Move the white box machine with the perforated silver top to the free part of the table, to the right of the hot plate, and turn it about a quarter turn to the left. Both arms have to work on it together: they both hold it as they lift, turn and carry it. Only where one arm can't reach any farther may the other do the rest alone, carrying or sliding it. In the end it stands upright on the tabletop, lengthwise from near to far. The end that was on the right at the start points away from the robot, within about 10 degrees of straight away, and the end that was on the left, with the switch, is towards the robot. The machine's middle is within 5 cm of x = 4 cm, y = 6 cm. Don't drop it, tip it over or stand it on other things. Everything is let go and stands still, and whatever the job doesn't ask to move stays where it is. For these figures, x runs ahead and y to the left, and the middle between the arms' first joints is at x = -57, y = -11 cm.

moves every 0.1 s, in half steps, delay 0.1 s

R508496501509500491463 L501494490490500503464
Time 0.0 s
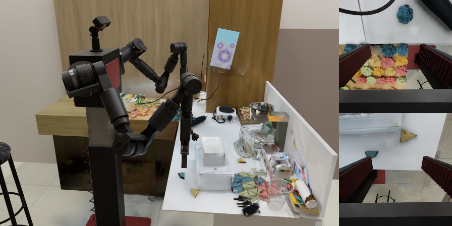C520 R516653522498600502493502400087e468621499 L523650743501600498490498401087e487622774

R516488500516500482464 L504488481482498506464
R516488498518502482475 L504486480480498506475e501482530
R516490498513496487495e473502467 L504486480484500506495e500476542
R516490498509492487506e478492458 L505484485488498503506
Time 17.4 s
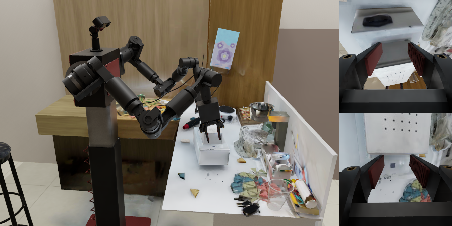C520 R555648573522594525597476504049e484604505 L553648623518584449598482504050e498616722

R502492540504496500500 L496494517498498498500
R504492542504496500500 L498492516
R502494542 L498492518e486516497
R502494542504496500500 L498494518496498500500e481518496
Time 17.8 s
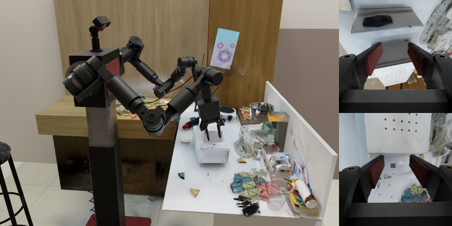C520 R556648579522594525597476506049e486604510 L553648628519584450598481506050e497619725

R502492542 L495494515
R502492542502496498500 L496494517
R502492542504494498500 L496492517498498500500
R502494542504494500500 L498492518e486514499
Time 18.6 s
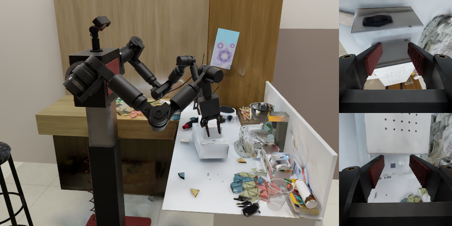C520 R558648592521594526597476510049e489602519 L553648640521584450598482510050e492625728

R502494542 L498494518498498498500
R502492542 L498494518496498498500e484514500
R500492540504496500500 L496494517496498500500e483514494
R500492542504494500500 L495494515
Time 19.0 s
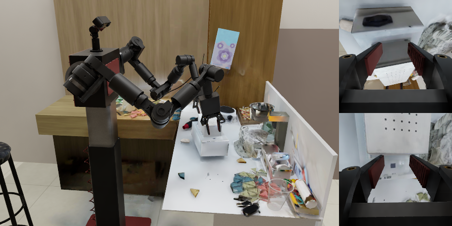C520 R558648597520594527596476512049e490601524 L552648646522584451598481512050e490627730

R502494542 L497494514498498500500
R502492542502496500500 L498494516498496498500
R502492542502494500500 L498494518
R500492544504496500500 L498494516
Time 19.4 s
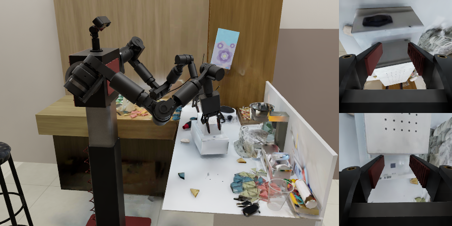C520 R559648603519594527596476514049e492600529 L552648652524584451597481515050e488628731

R500494542504496500500 L498496516498498500500e486510497
R500498542504494500500 L498498516496496500500e483512496
R500498542504494500500 L495498515
R499504532 L497506506
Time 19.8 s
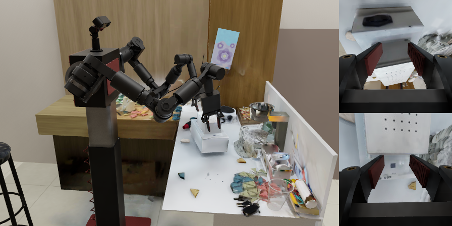C520 R560649609519594527596476516049e492599532 L552649657524584452597482517050e486630733

R498508524 L498512498
R495510515 L498512496
R493512509 L498510496
R492512503 L498512498
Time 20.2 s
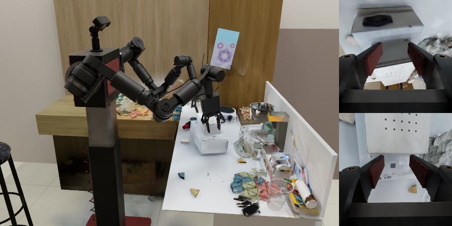C520 R560652610519594528596476517049e492600533 L552652659524584451597482517050e484632735

R494510499 L498512500
R496510496 L498510502
R499508494 L501508506
R497498486502504498500 L503498514500502496500
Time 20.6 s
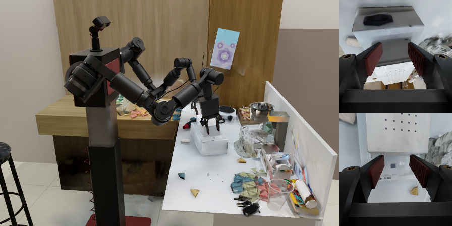C520 R559654610519593530595475517049e490603530 L552654659525583449597481517050e482633737

R492488481504508498500 L504486522499508494500
R482480482508520495500 L516476522499520486460
R472478481511534493500 L528476521498528480460
R465478491511534491535 L531476513498530480461
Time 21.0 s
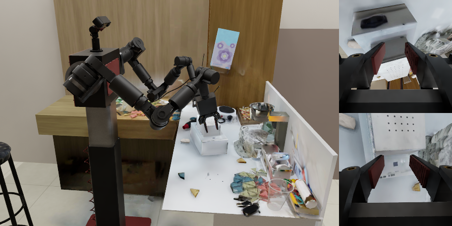C520 R556650608525591533596472503049e488606527 L553650661525580446596473505029e483633741

R464478500509534491535 L533476505498530480481
R465478510511532493525 L534474497498530480500
R466478518511532491507 L533474493498530480500
R470476523509534491500 L533474487498530480500
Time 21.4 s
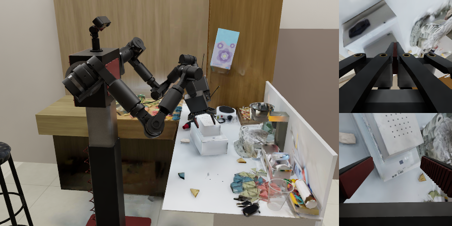C520 R550645608539586531591468475085e482614525 L560645661523575439589458483000e487630746

R473476527509534491500 L531474485498530480500
R475476531511534491500 L528474481498530480500
R475476535511532491500 L526474477498530480500
R480476536511532493500 L524472476498530480500
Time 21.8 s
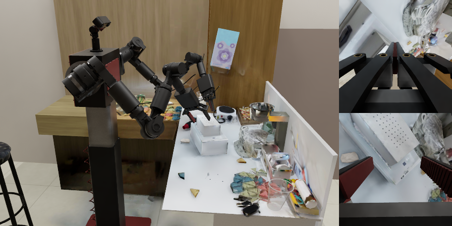C520 R545640613552581525578466448085e479618533 L566640658519571433575445463000e493625748

R482474538511534493500e500494556 L521472474498530480500
R486474538511534491500e502488558 L519474472498530480500
R488474539509532491500 L517474470498530480500
R490486525506518495500 L510484483499518490500
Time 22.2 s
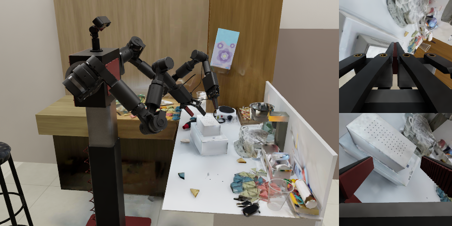C520 R541634621564576515556468424085e478618545 L570634651513567427551432447000e499620747

R495496511 L504494496
hold
hold
hold
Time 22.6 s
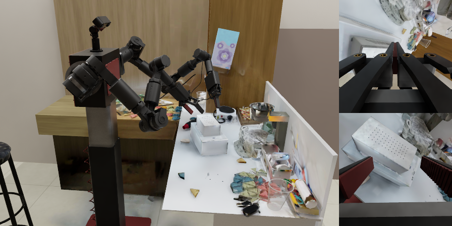C520 R540633623564575515556468423085e477618550 L571633650512567427550432446000e501618746

R498510504502510498500 L501508492499510492500
R499522506506522495500 L502516484499518486500
R497518508506518495500 L501516488499514492500
R495520509506516497500 L501516488499514492500
R495526509506522495500e493500515 L502518484499520488500
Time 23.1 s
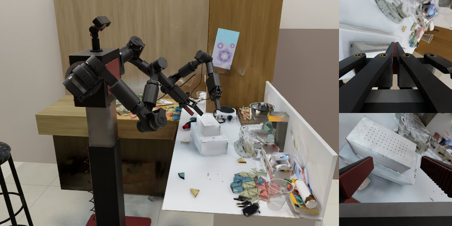C520 R540637623568572509542471414085e474620553 L572636648509566425536428441000e501617745

R497524508504520496500e499494512 L502518484499518490500
R499522508504518496500 L502518484499516490500
R497524510508522495500 L502520482499520488500
R497524508506518495500 L502518484499518490500
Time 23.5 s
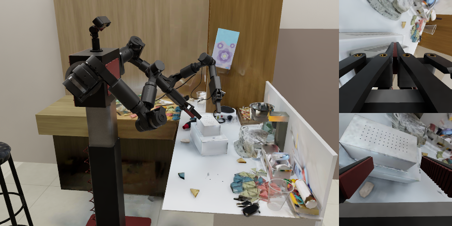C520 R540642625571570501527473408085e472620556 L572640645504565424521425438000e502616744

R497524508504512498500e501494510 L502516484499510494500
R499526508502510500500e508490503 L502520482500508496500
R501522508500506498500 L502520484500508496500
R501524508 L502518484
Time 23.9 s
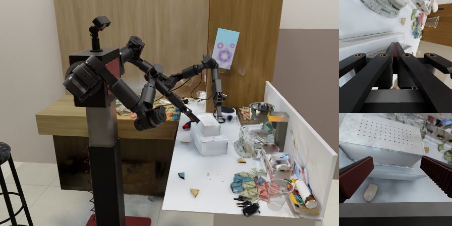C520 R540647626572569496518476405085e471620559 L573644642501564423511424436000e503615741

R501528508 L500520482
R503526506e507494493 L500520482
R505524506e513492493 L498520484
R509524505 L496522482
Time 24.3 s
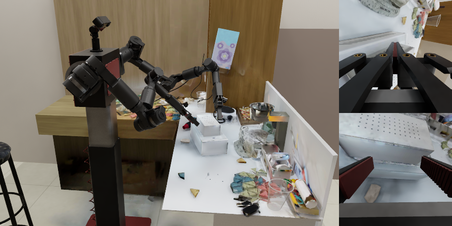C520 R540653628573569496517476404085e471620558 L573648638500564423511423437000e503615739

R509520505 L497518486
R510516503 L493514491
R514514503 L489514491
R516508502e514488497 L487510491
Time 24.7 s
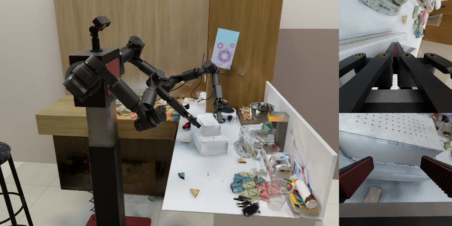C520 R543656629573568496517476405085e471620558 L572651635500564423510423437000e502616738

R514504503e518484496 L485504491
R512496501 L487500495
R508494503 L490500497
R508492503 L490500497
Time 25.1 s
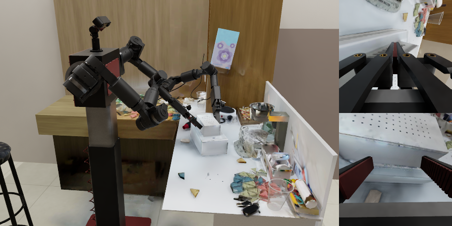C520 R544657629572569495517476404086e473618558 L569651634501564423510423437000e500618738

R508492503 L490500497
R508490503 L492500497
R510488503e516484498 L489498495
R510486503e518482498 L487494495
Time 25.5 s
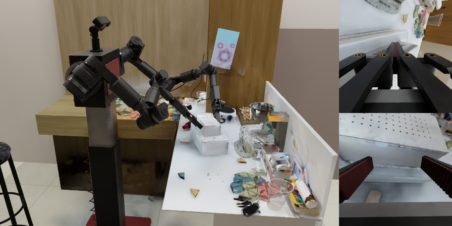C520 R545657630571570495517476404086e474617558 L570651634502564423511423437000e500619738

R510482501 L487490495
R508476501 L489482493
R508470503 L491476495
R508466503 L491474495
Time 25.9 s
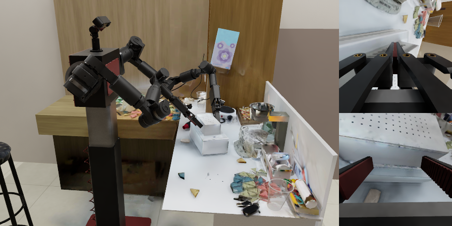C520 R545654630570571495518475405086e476614558 L570649635503564424512424436000e500618738

R508466501 L489474495
R508478501 L489484495
R508488501 L489494495
R508492501e508492497 L489498495
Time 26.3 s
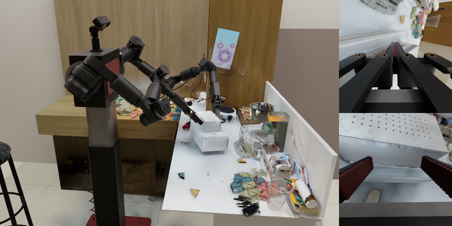C520 R545651630570571495518475405086e477613559 L570646635503564424511424436000e501617738

R508492501 L489498495
R508490501 L489498495
R508492501 L489498495
R508492501 L489498495
